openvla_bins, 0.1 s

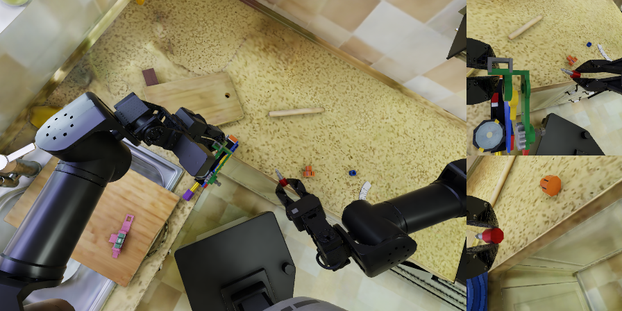R 156 86 720, -20 -42 88, -87 49 3, 22. L -34 -35 623, 50 13 85, -59 77 23, 6. Camera 799, 14 -19 -97

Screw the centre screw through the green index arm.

123 127 126 130 129 123 0 128 128 128 128 128 128 0
